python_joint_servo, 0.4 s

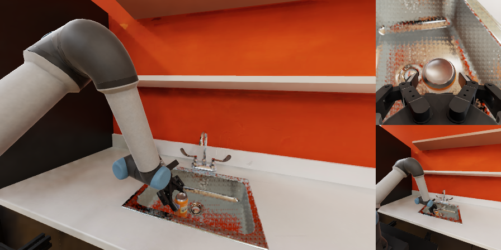R joints -195 -49 117 -163 -135 83, 511 -179 -40, -12 -70 -71, -98 18 0, 76. Camera 19 -328 385, 95 26 -17, 27 -96 5
arm.servo_j([-3.405, -0.853, 2.042, -2.847, -2.351, 1.448])
arm.gripper.move(0.076)

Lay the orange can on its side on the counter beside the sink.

arm.servo_j([-3.416, -0.833, 2.042, -2.878, -2.349, 1.433])
arm.gripper.move(0.036)
